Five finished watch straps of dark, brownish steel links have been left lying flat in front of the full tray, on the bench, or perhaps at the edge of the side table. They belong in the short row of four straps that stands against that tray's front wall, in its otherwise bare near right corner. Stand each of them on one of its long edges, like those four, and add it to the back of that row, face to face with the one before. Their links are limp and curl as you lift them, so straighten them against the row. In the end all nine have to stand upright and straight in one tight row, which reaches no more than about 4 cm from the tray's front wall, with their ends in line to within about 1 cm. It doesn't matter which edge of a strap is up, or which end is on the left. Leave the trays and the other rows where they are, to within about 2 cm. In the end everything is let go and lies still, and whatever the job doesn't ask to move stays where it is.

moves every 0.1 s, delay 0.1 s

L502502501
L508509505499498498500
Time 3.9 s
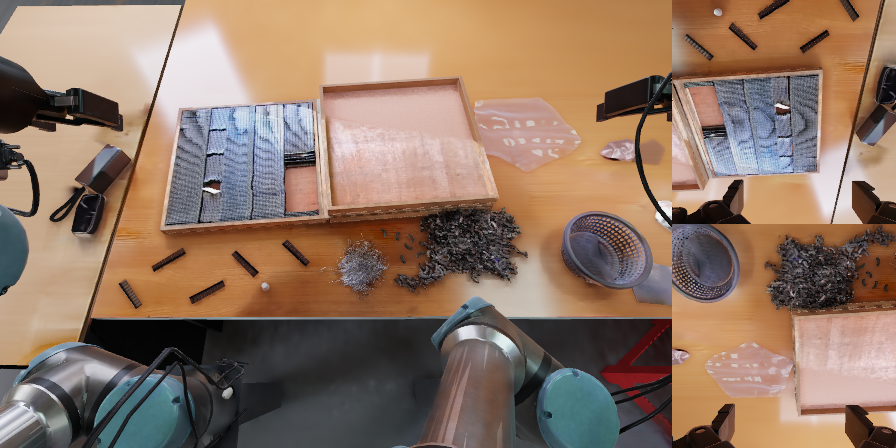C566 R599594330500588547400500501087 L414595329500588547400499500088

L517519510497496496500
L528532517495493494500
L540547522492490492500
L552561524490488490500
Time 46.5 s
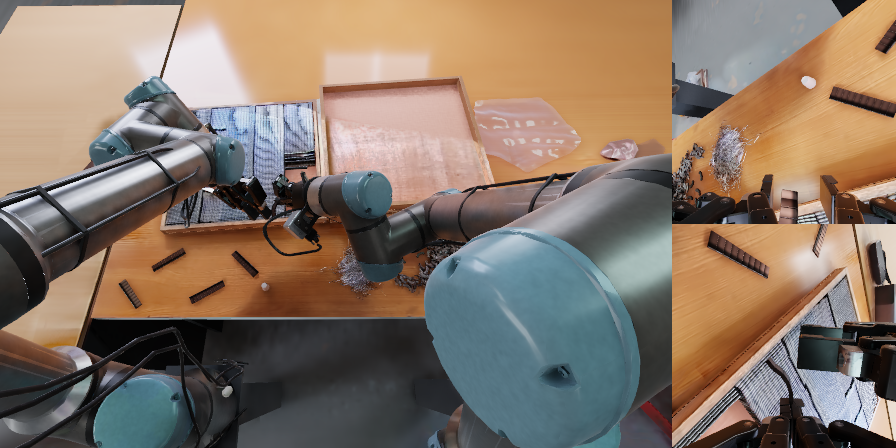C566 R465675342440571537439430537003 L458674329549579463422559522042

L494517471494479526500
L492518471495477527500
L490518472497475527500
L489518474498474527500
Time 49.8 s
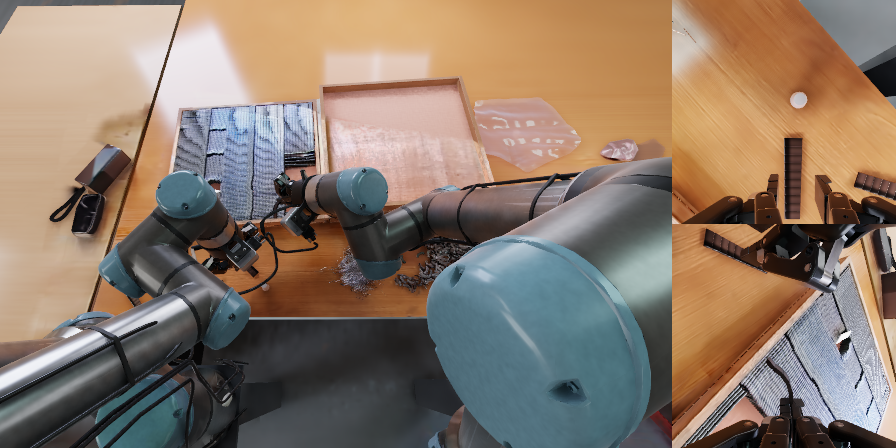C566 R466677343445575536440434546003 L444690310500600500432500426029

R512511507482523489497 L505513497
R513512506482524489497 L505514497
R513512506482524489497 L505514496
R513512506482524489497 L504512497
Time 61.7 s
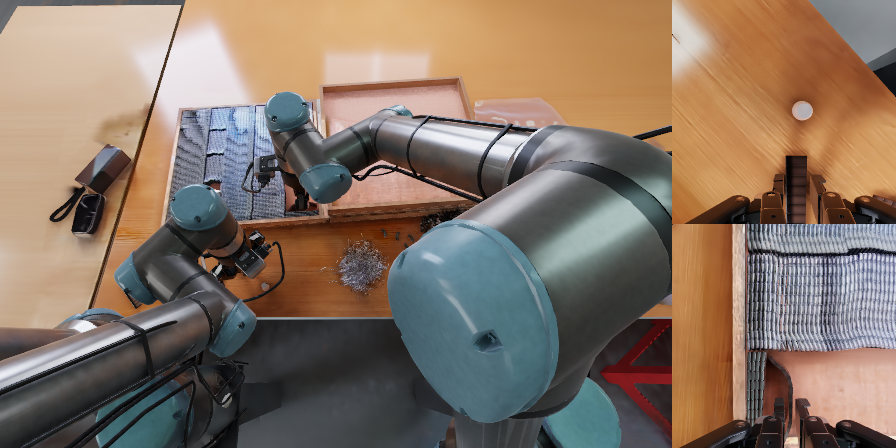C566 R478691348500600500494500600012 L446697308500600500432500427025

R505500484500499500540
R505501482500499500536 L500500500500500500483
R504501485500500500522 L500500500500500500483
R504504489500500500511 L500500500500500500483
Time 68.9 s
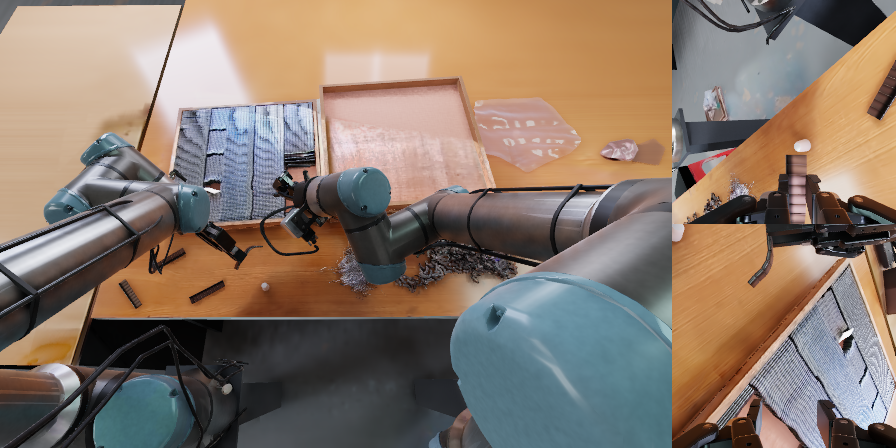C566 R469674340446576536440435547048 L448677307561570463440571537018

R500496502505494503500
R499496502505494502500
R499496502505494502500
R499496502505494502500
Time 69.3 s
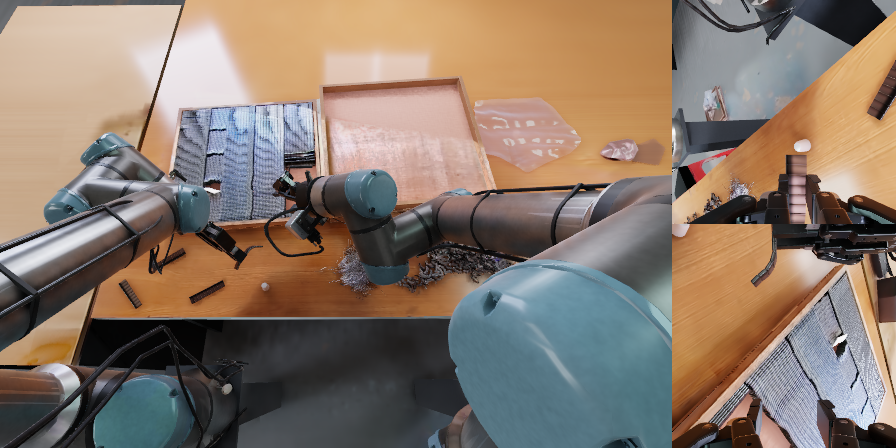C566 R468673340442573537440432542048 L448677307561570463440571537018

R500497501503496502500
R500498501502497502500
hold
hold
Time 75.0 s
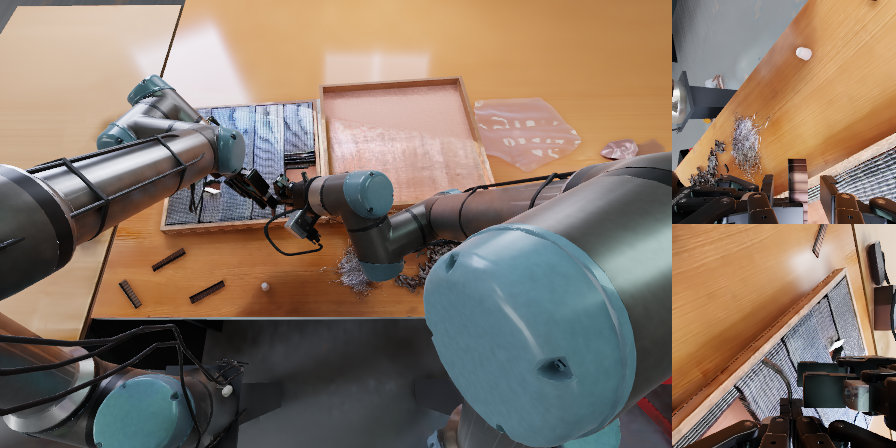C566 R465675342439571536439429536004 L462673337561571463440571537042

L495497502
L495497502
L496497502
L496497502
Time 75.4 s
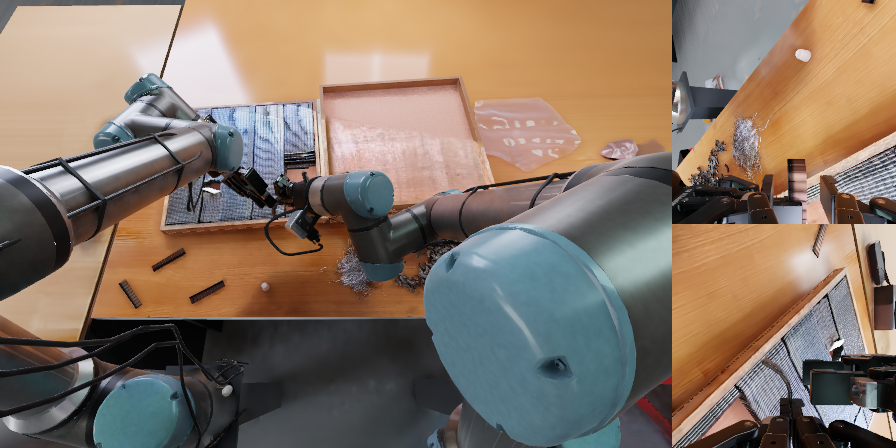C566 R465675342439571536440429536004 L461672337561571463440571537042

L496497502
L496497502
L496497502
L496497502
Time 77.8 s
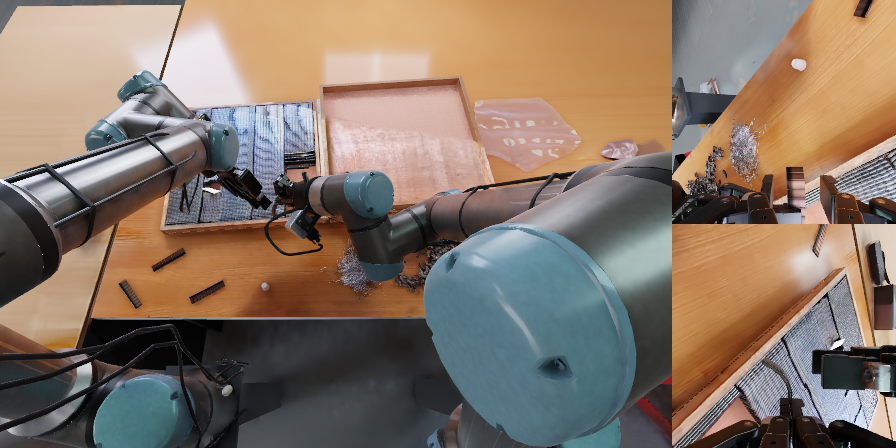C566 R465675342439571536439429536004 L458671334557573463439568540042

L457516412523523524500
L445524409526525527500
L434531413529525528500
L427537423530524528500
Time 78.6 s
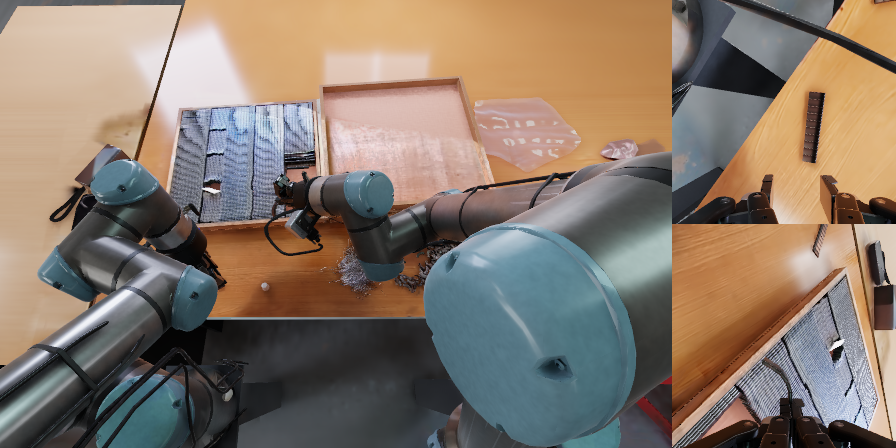C566 R465675342439571536439429536003 L432683297511599487443517580042

L470519487512508509500
L483511493507504505500
L491506497504502503500
L496503499
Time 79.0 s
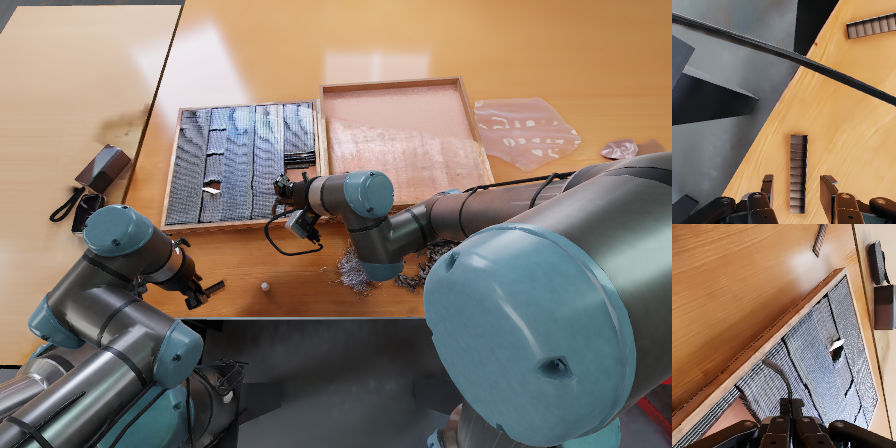C566 R465675342439571536439429536003 L423689293501600499449502586042

L498501500
hold
hold
hold
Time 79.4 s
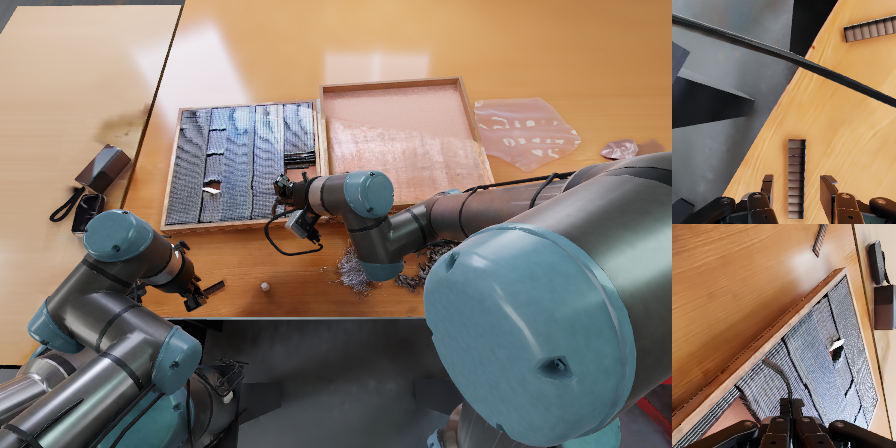C566 R465675342439571536439429536003 L423689293500600500449500586042

hold
hold
R503503502495506497497 L499503499500501499483
R506506504491512494497 L498507499500501499483
R509509506487518492497 L497510499500502500483
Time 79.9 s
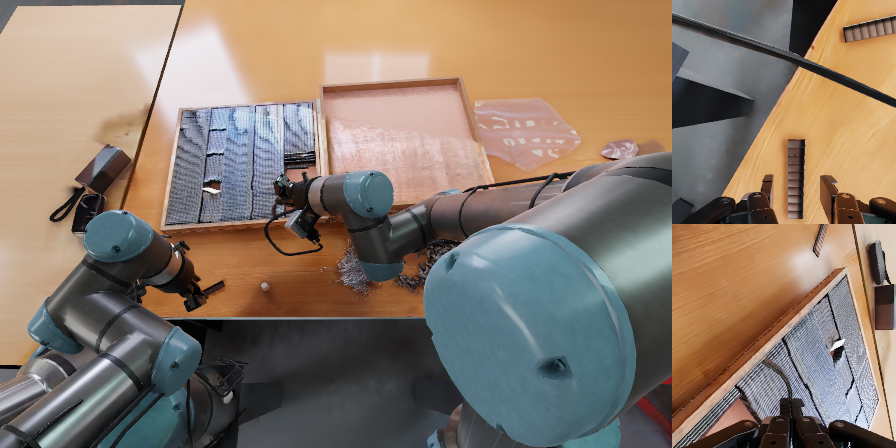C566 R465676343440571536439430538003 L423689293500600500449499586042

R511510507485521490497 L496512498
R511510508483523489497 L496513498499502500492
R512511508483523489497 L495514498
R512511508482524489497 L495514498
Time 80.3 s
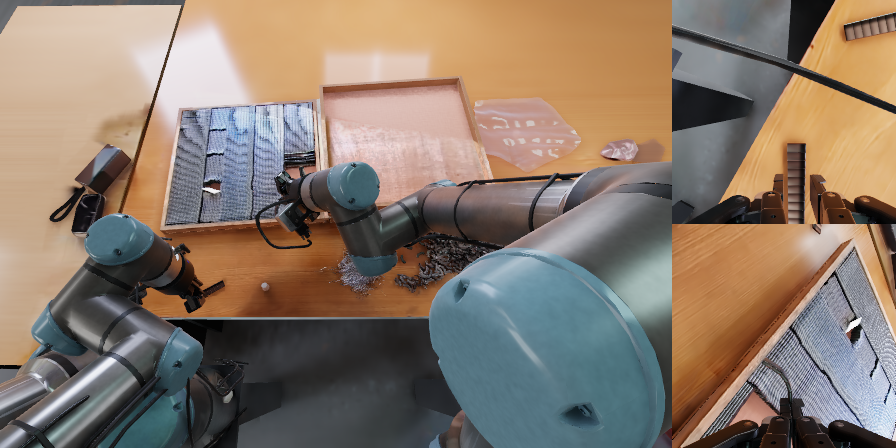C566 R468679344452580536442440555003 L422692293500600500451500587025

R512511507482524489497 L495514498500502500500
R512511507482524489497 L497513499
R512510507482524489497 L498511499
R509507505486518491497 L499508499
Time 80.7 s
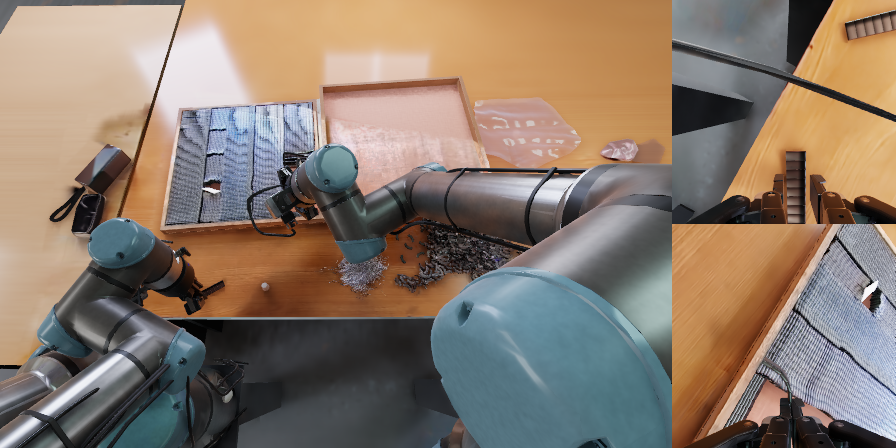C566 R470681346466589531450455574003 L421695292500600500452500588025

R509508505487517492497 L499506500
R508508504488516492497 L499504500
R508508504489515493497 L499503500
R508508504489515493497 L499503500
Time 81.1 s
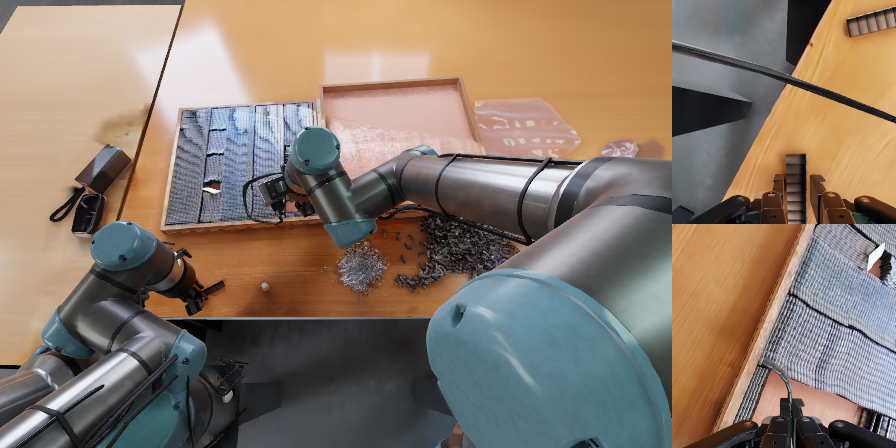C566 R473683347477594524460468586003 L421697292500600500452500588025

R507507504490514493497 L499502500
R507507504490514493497 L500502500
R506506504491512494497
R506505503491511494497 L500501499
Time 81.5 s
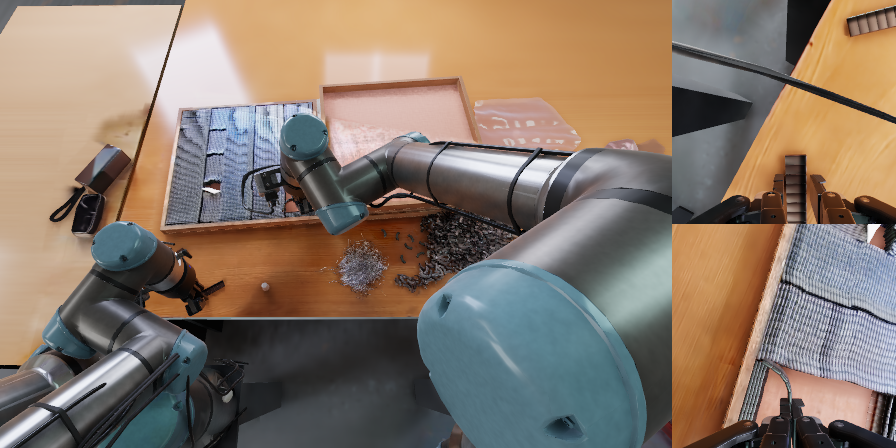C566 R474685348485597518469478592003 L421697292500600500452500588025

R505505503492510495497 L500501499
R505505503493510495497
R505504503494509496497
R504504503494508496497 L500501500
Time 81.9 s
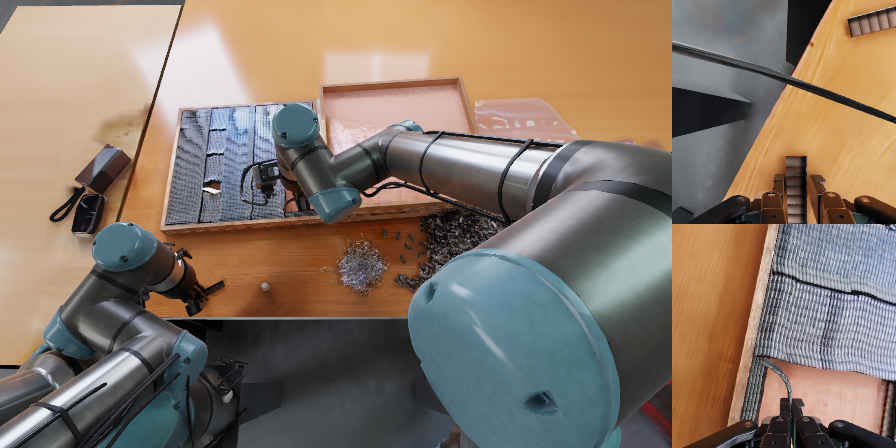C566 R475686349491599512476486596003 L421697292500600500452500588025

R504504503495507497497
R504503502496506497497
R504503502496506497497
R504503502496506497497
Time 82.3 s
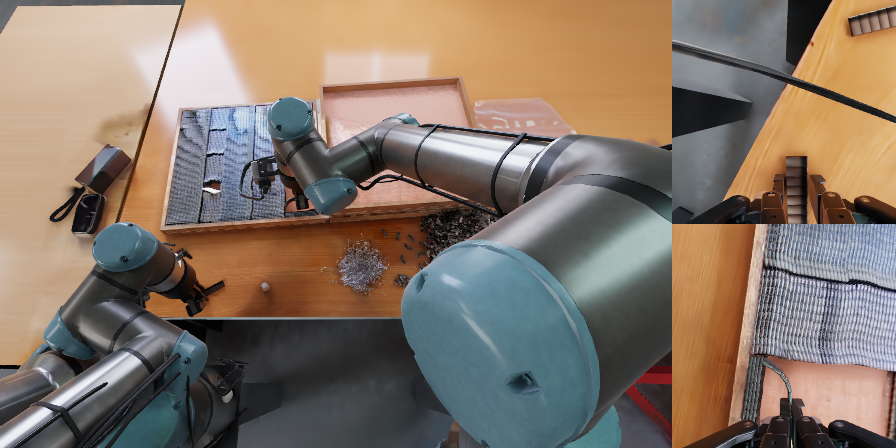C566 R476687349494599509482490598003 L421698292500600500452500588025

R504503502496506497497
R504503503496506498497
R504503503496506498497
R504503503496506498497
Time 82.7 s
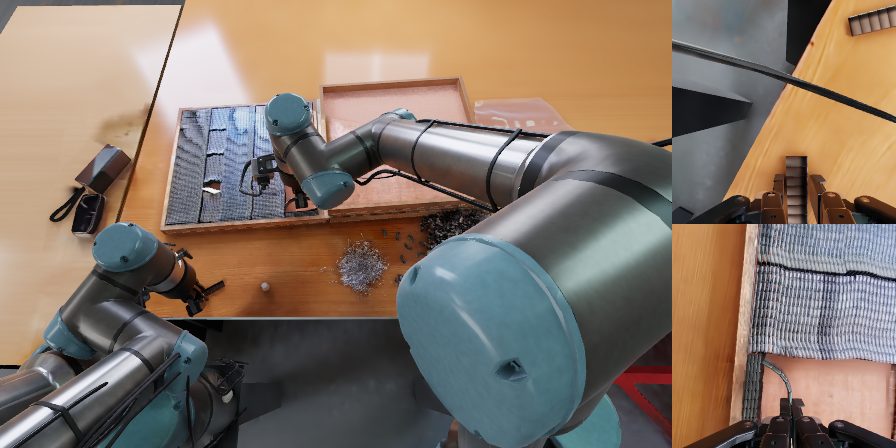C566 R477688349497600506486494599003 L421698292500600500452500588025

R503503503495506497497
R503503502495506497497
R503503502496505497497
R503502502497504498497
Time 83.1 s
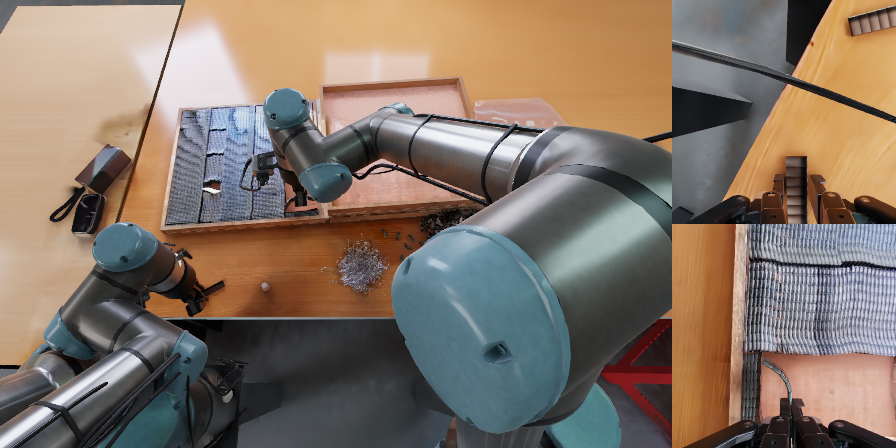C566 R477689350499600502491498600003 L421698292500600500452500588025

R502501502498502499497
R502501501
hold
hold
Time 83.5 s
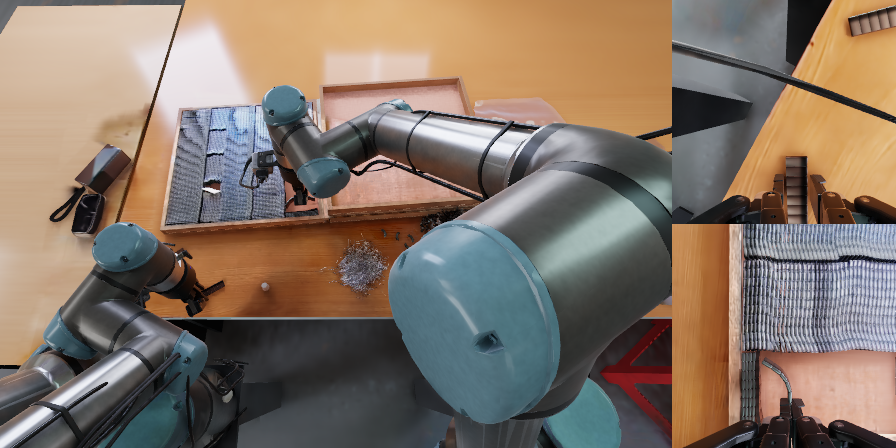C566 R478689350500600500493500600003 L420698292500600500452500588025

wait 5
R501503500 L500499500
R502507500 L500498500
R501510500
R501513499 L500499501
R501515499
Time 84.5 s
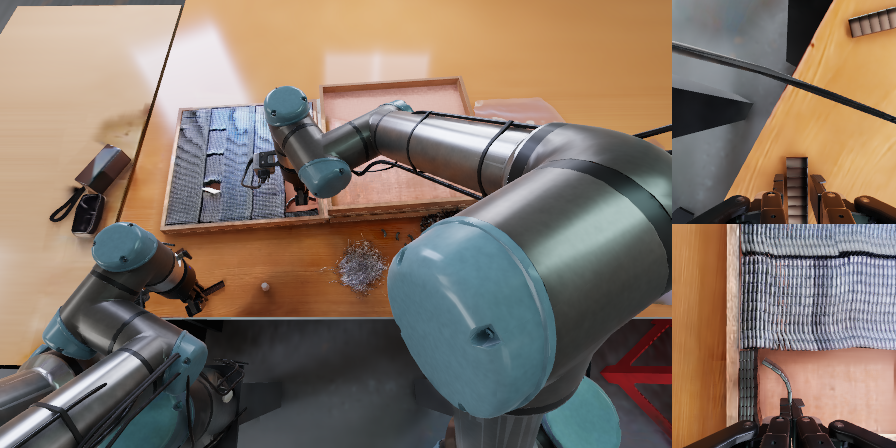C566 R478690350500600500493500600003 L420697292500600500452500588025

R501516498
R501513498
R501511499
R500507499500500500514
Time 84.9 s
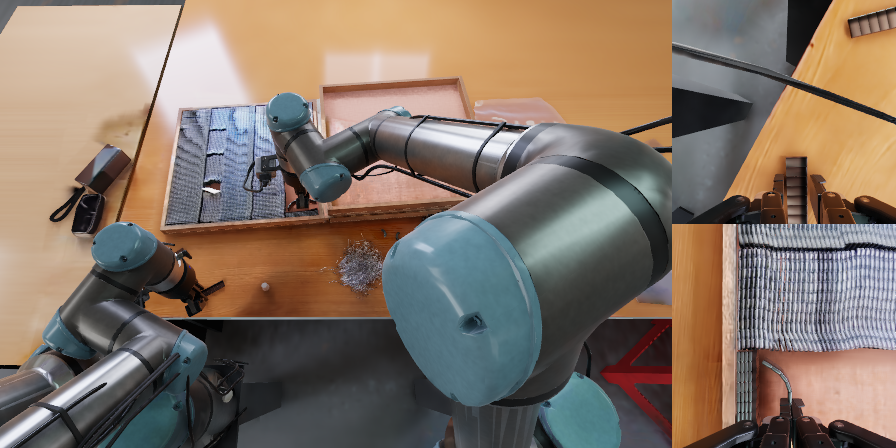C566 R478693350500600500493500600003 L420697292500600500452500588025

R500503499500500500509
R500498499500500500509
R500494499500500500509
R500488499 L500500500500500500475
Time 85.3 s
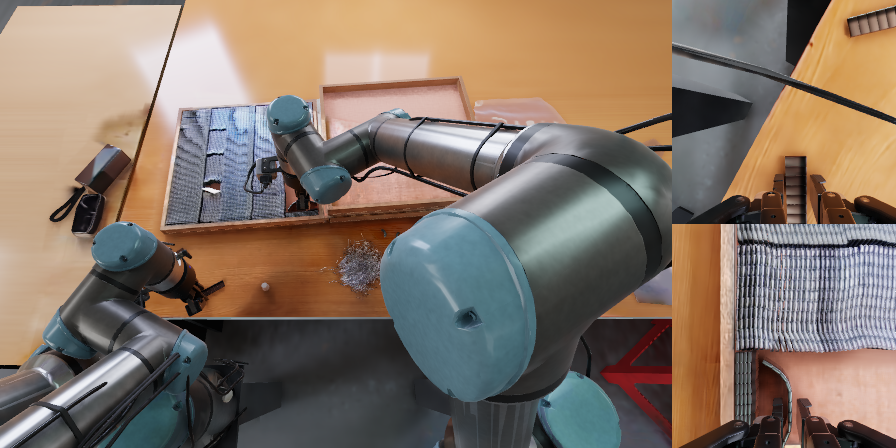C566 R478695350500600500493500600014 L420697292500600500452500588025

R500482499 L500500500500500500475
R500481499 L500500500500500500475
R501486494500500500540
R502492488500500500540 L500500500500500500483
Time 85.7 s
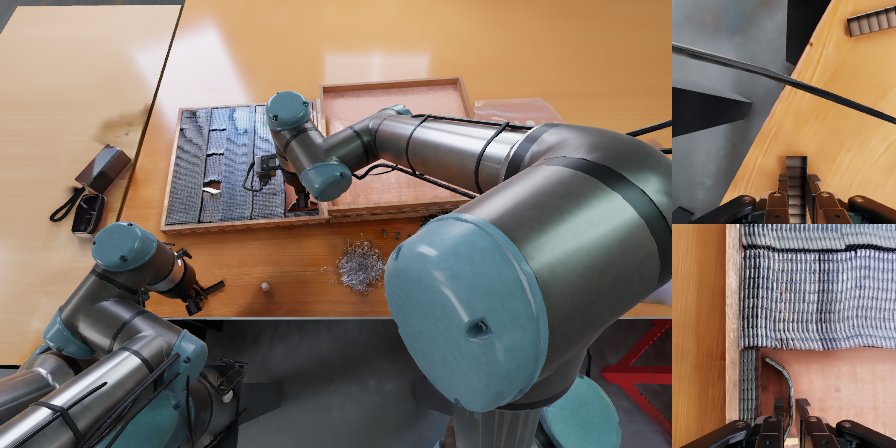C566 R479692350500600500493500600012 L420697292500600500452500588018

R503496487500500500540 L500500500500500500483
R504500482500500500540 L500500500500500500483
R504501480501500500540
R503502482501500500525
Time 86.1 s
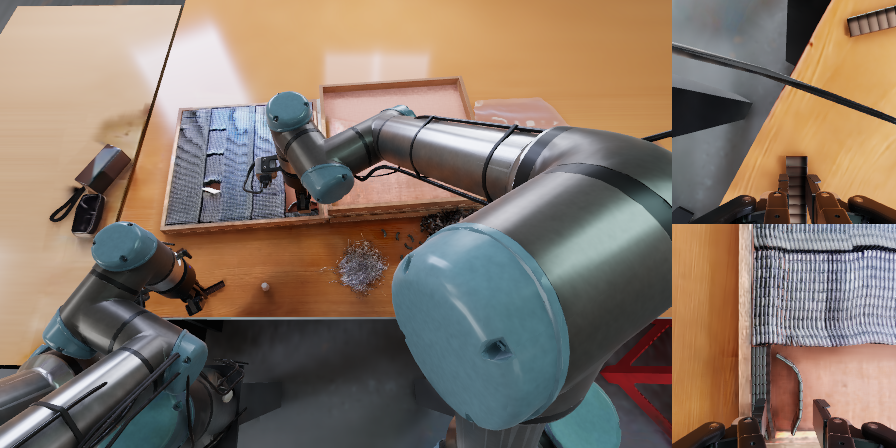C566 R480690347500600499493501600047 L420697292500600500452500588018

R502504487501500500514 L500494500
R502506492500500500514 L500488500
R501506496 L500486499
R501507498 L500482499
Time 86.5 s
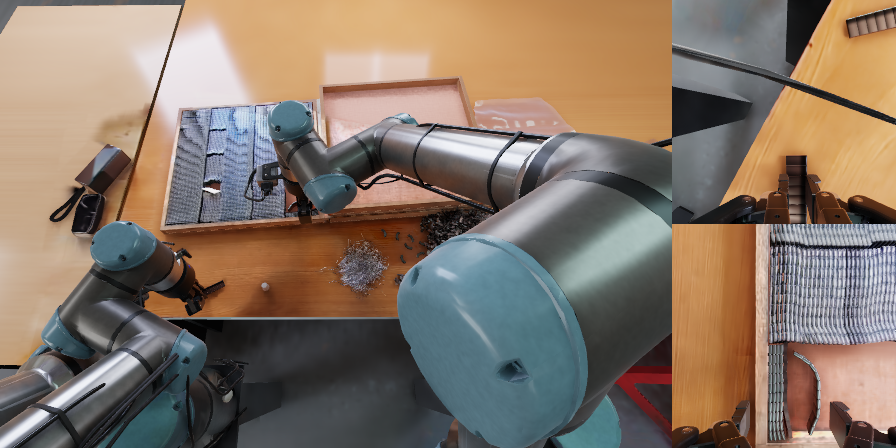C566 R480691344500600500493500600067 L420696292500600500452500588018

R500508499 L500480499
R500509499 L500477500
R500509499 L500476500
R500509499 L500475500
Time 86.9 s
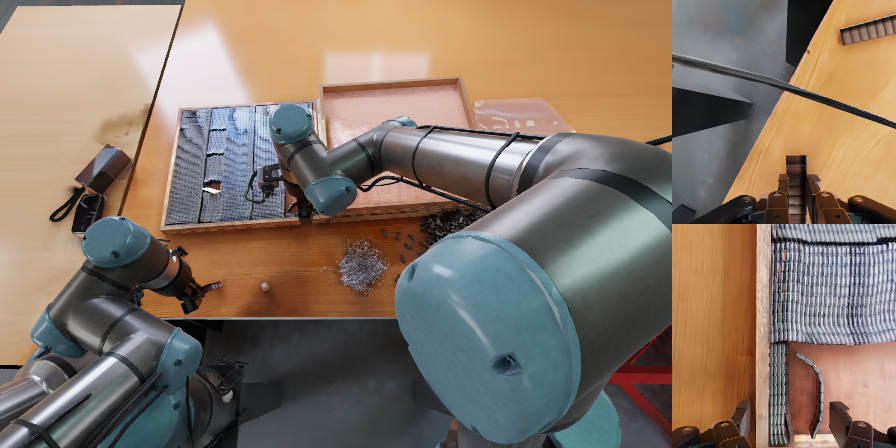C566 R480693344500600500493500600066 L420692292500600500452500588018

R500509499 L500475500
R500509499 L500475500
R500507499 L500480500
R500506497 L503484502495496495490
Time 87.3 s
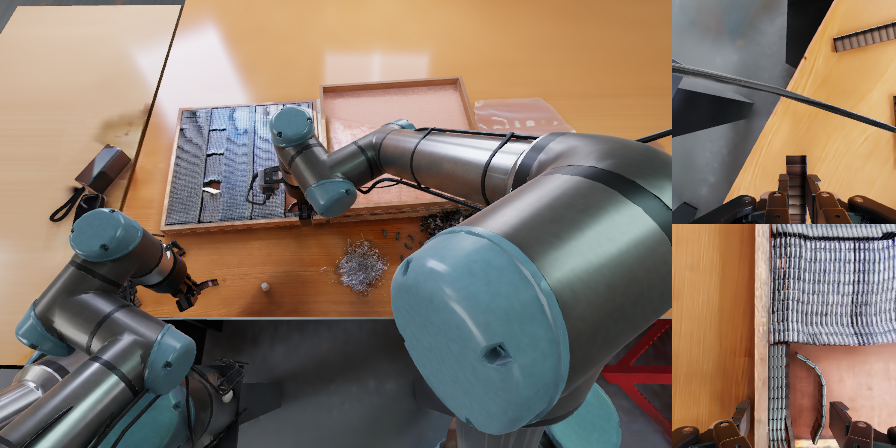C566 R480695344500600500493500600066 L420686292500600500452500588018

R501505495 L506488504490492491490
R501504492 L509491506486488487490
R502503488 L510493508483485484490
R501501485 L511493509482484482490
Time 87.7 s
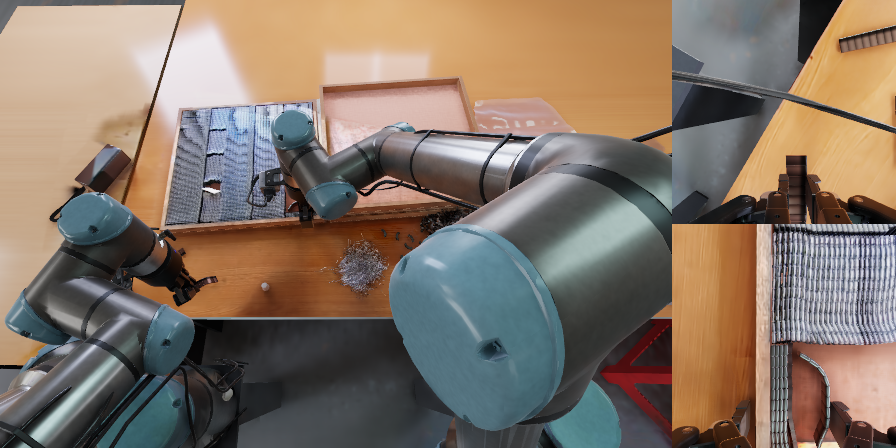C566 R481696343500600500493500600066 L422683293506600494448508585018

R501500484 L511493510481483481490
R501499483 L512493510481483481490
R502499483 L512493510480483481490
R501499485 L512493511480483481490
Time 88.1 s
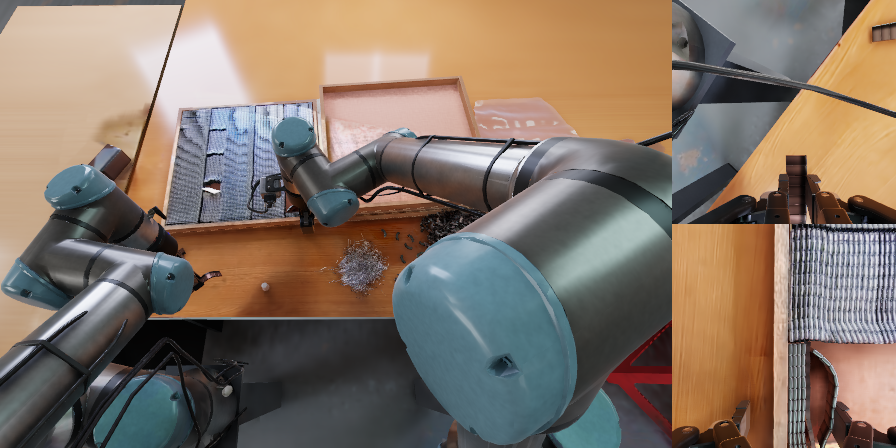C566 R481697339500600499493501600066 L424681295522596481440529574018

R501499488 L512493511480483481490
R497499494 L512493511480483481490
R493499499 L511492511481482481490
R488499503 L511492511481482481490
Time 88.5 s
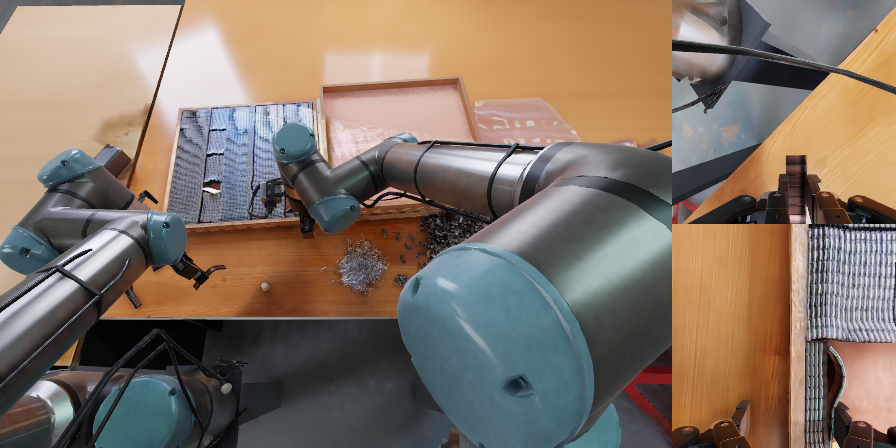C566 R481697337500600499493501600066 L427679297540586470437550559018

R483499505 L511492511481482481490
R479500504 L509494509485487486490
R477500502 L506496506490491490490
R478500500 L504497504494495494490
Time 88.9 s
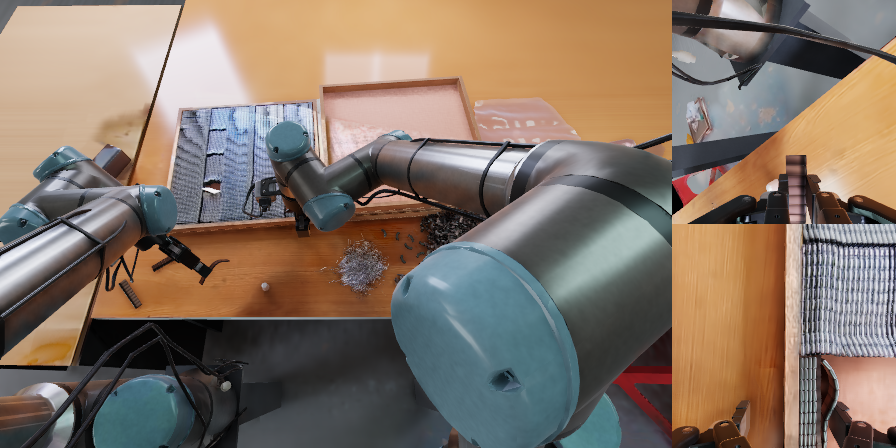C566 R478697338500600500493500600066 L430677300557574464438567541018

R481500498 L502499502497497497490
R483500496
R488500493
R493500492
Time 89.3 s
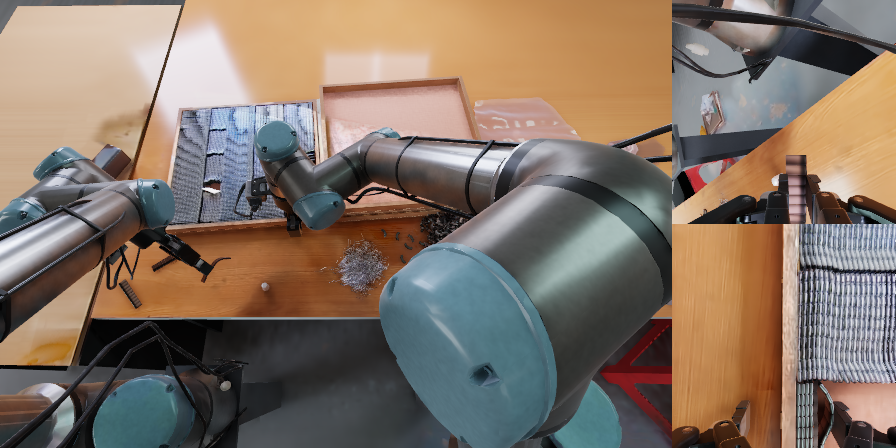C566 R473697338500600500493500600066 L430677301561571464440571537018

R496500492
R498500493
R499500494
R499499495
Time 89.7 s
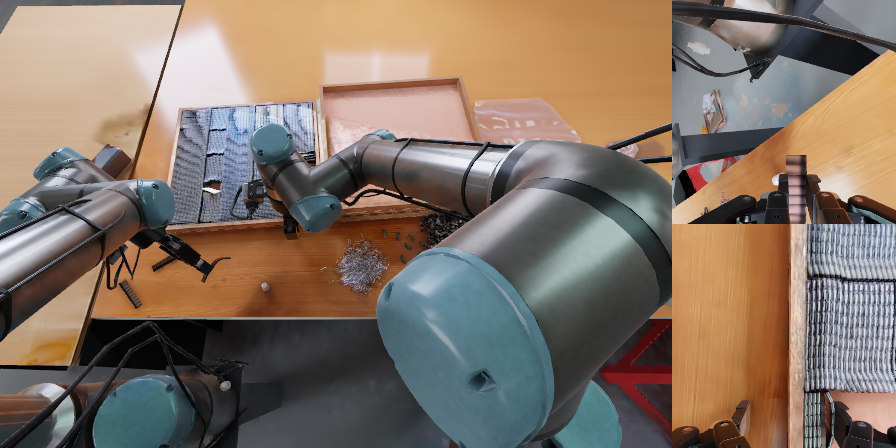C566 R472697336500600499493501600066 L431677301561570464440571536018

R499497498
R499496501
R499491502
R499485502
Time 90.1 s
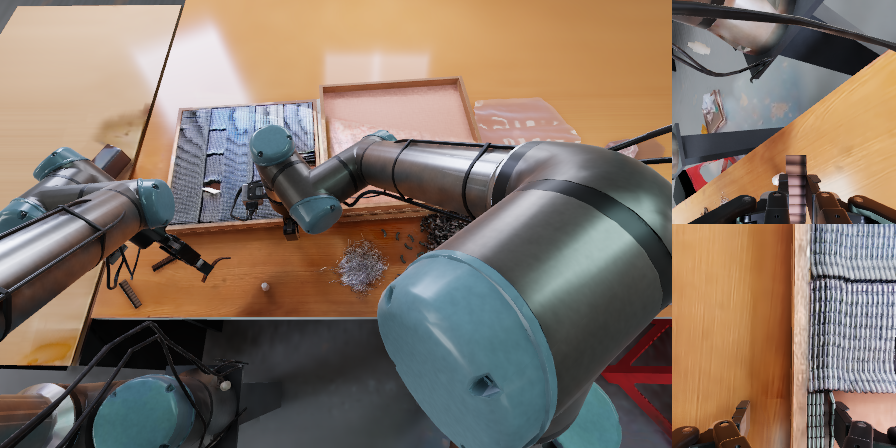C566 R472697336500600499493501600066 L431677301561570464439571536018

R499480503
R499477502
R499478503505494503500
R498479503509489506500
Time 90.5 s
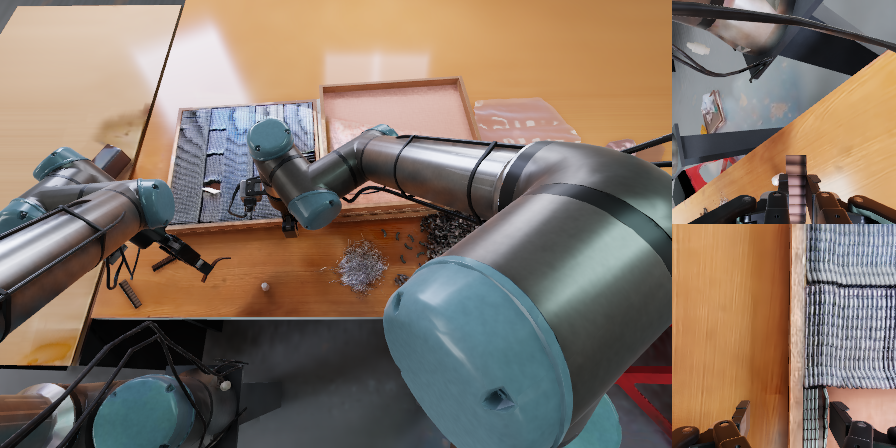C566 R472693336500600499493501600066 L430677301561571464439571536018

R498480504514483508500
R498481504516480510500
R498482504518478510500
R497482504518477511500
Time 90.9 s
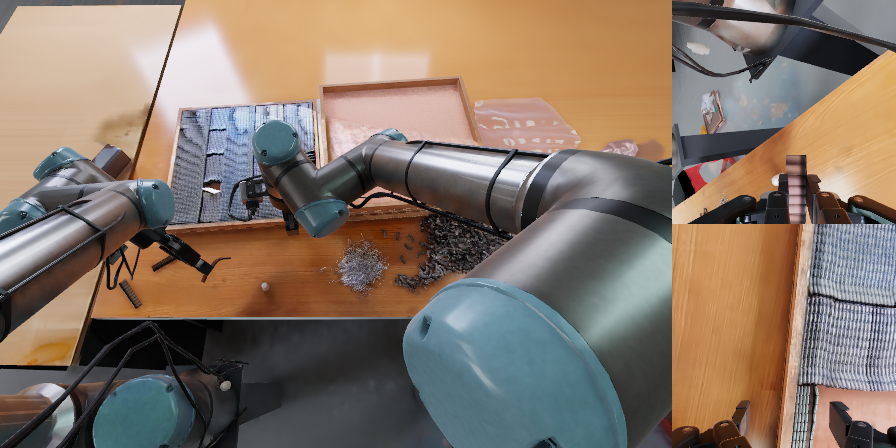C566 R471688337494599508481490598066 L430677301561571464439571536018

R497482504519476511500
R497482504519476511500
R497481504519476511482
R497482503518477511482
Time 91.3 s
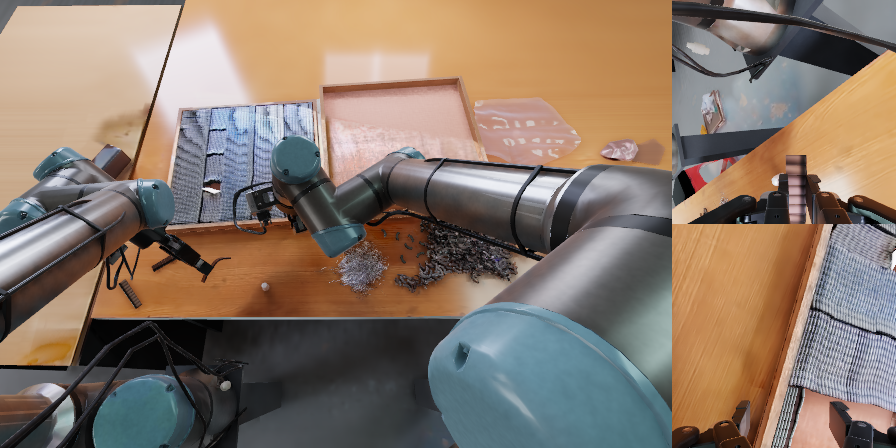C566 R471684338482596521464474590066 L430677301561571464439571536018

R498485502514482509482
R498486502514483508490
R498487502513484508500
R498488502512485507500
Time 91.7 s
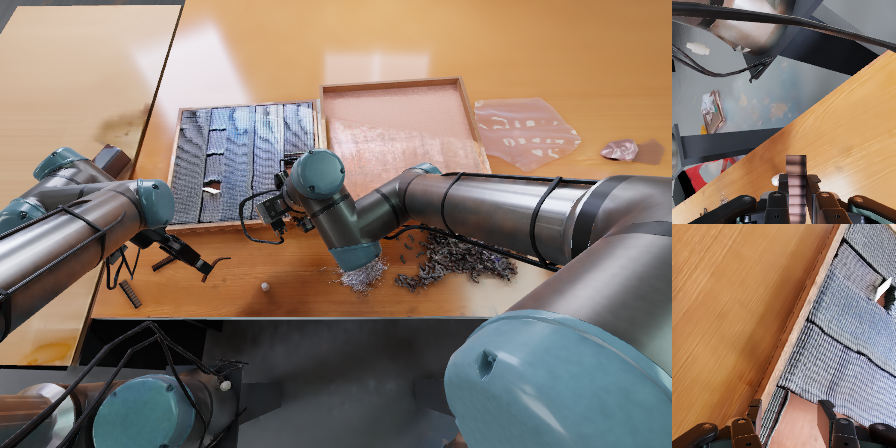C566 R470681339470591529453459578048 L430677301561571464439571536018

R498488502512485507500
R498488501511486506500
R498489501510487506500
R499490501509488506500
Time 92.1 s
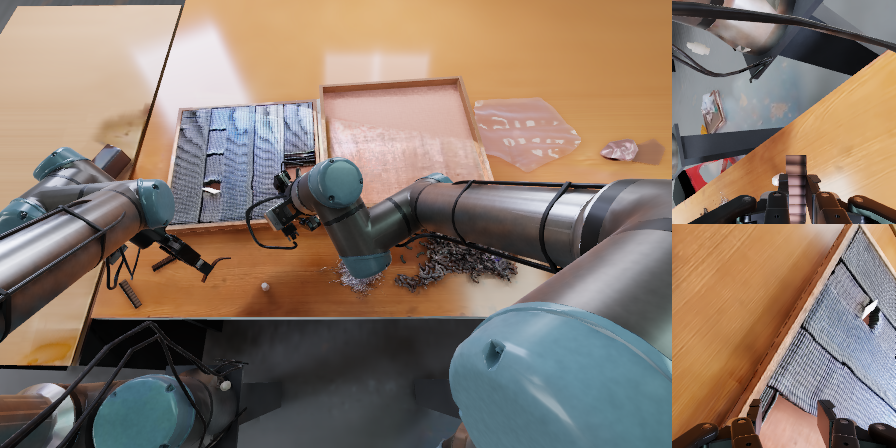C566 R469678340461586533446449567048 L431677301561571464439571536018

R499491501509489505500
R499491501508490505500
R499492501508491504500
R499493501507491504500
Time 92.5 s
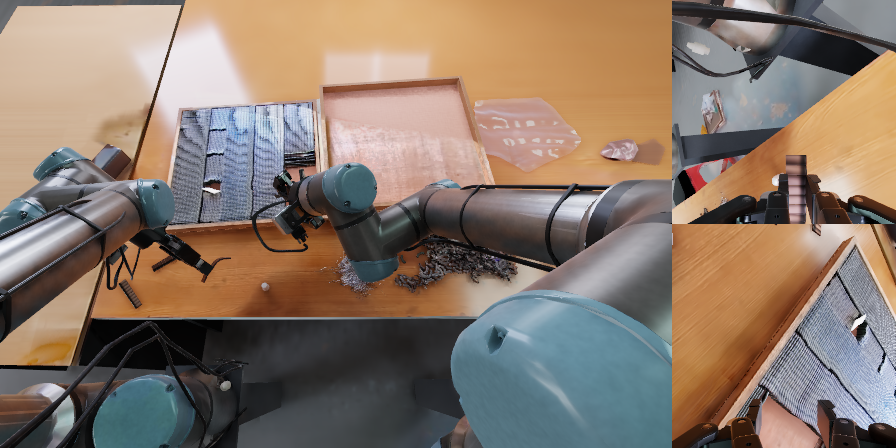C566 R469676340454581535443442558048 L431677301561571464439571536018

R499494500506492504500
R499495500505493503500
R499496500504494503500
R499496500504495502500
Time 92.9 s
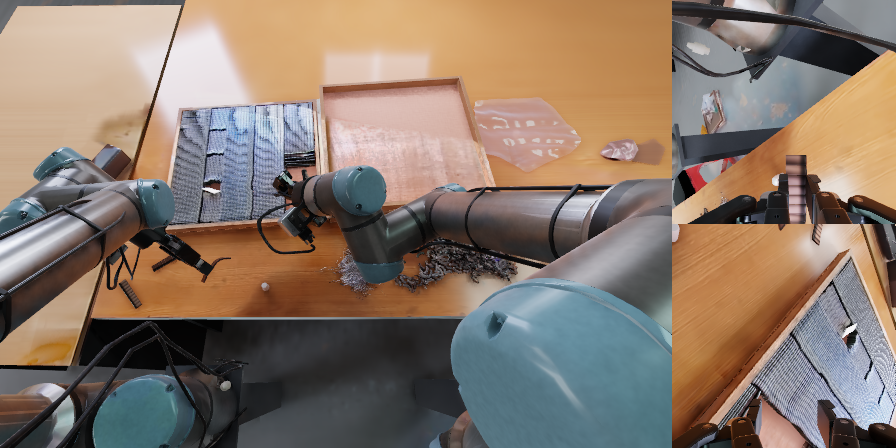C566 R469674340449578536441437551048 L431677301561571464439571536018

R499497500504495503500
R500496500504494503500
R500496500505494503500
R500496500505494503500
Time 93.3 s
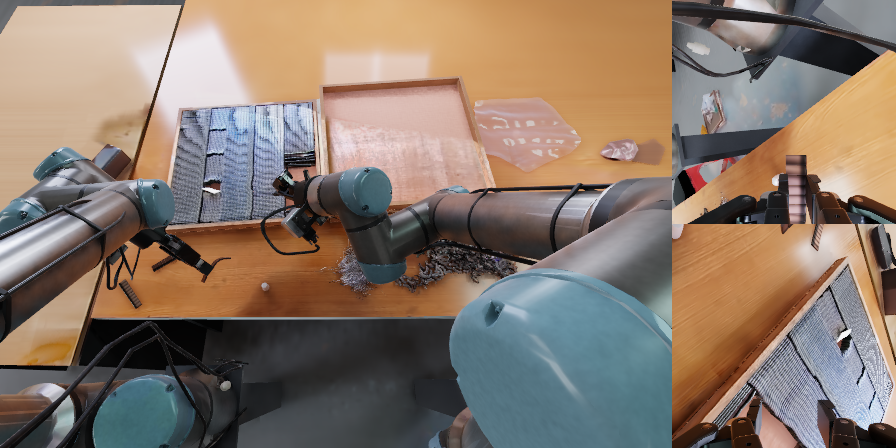C566 R469673341445575537440434546048 L431677301561571464439571536018

R499496500505494503500
R499496500505494502500
R499496500504494502500
R499497500503495502500
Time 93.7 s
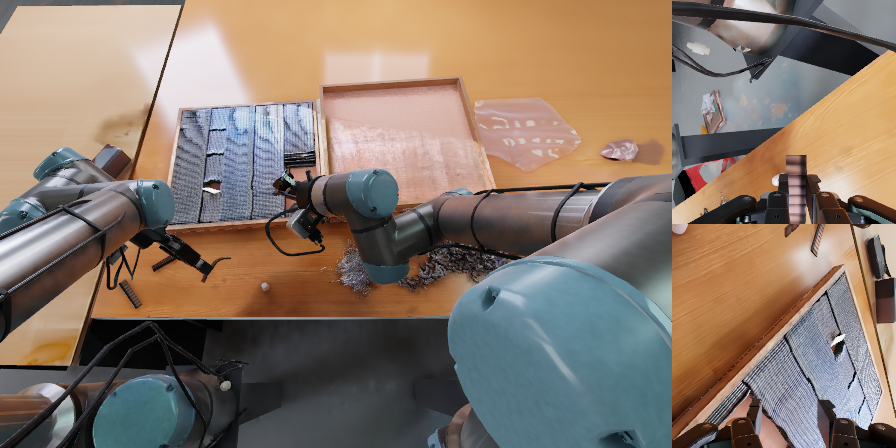C566 R468672341442572537440431540048 L431677301561571464439571536018

R500498500502497501500
hold
hold
hold
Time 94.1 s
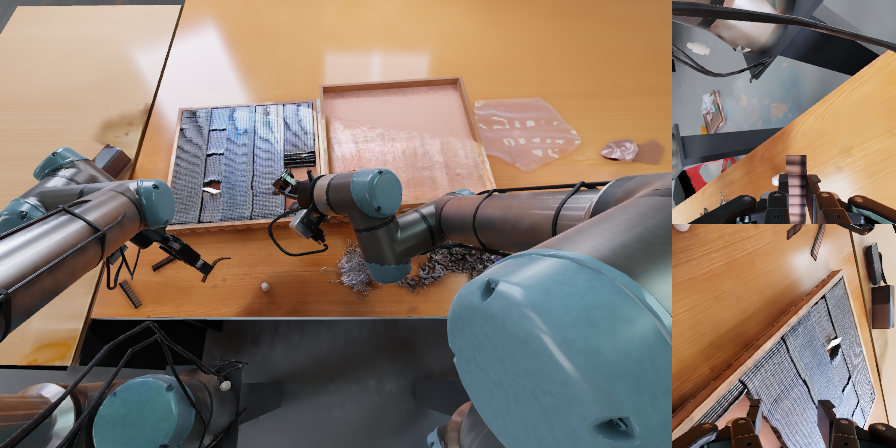C566 R468672341440571536439430537048 L431677301561571464439571536018

hold
L513499526
L549499582500500501490
L595502630
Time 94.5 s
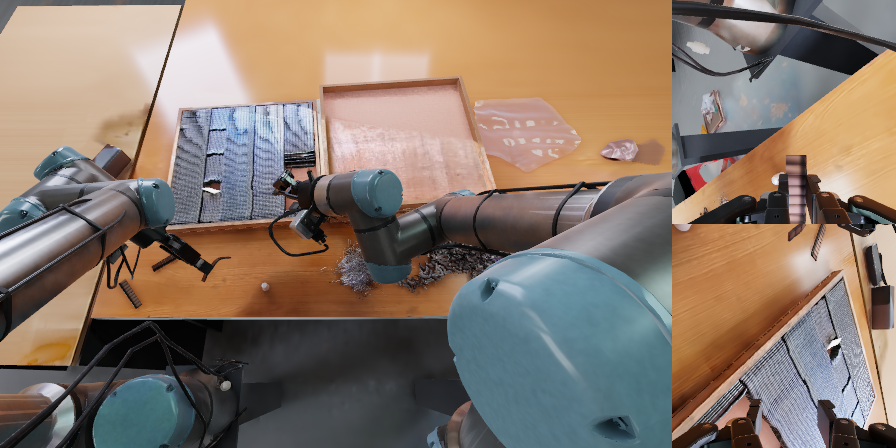C566 R468672341440571536439430537048 L431677302561571464439571536018

L589502618
L573503589
L571505571
L549504545
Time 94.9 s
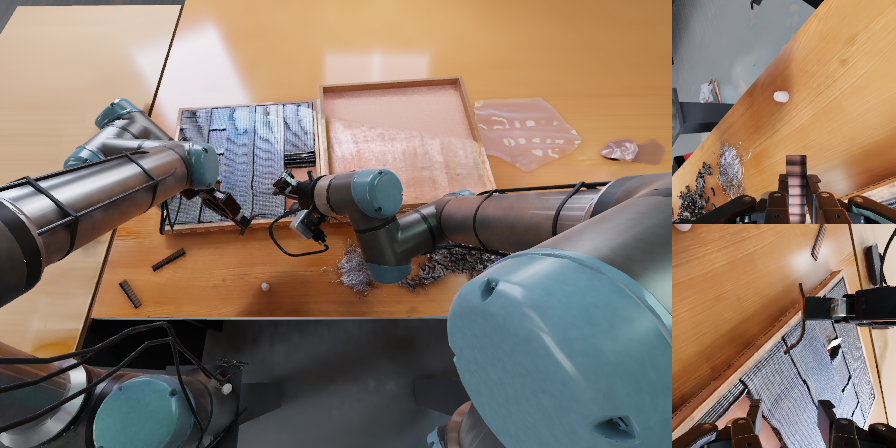C566 R468672341440571536439430537048 L450677329560571464439570536018

L535503530
L521502517
L511501509
L505500504
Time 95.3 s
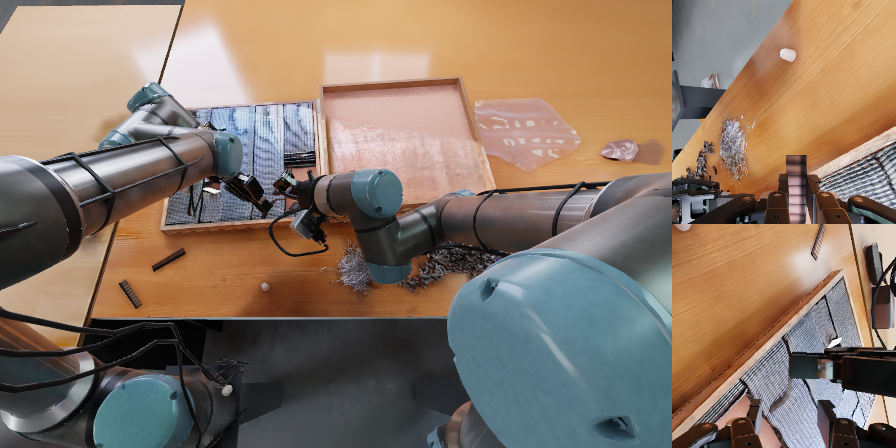C566 R469672341440571537439430537048 L460678338560571464439570536018

hold
L497500498
L496500497
L496500496
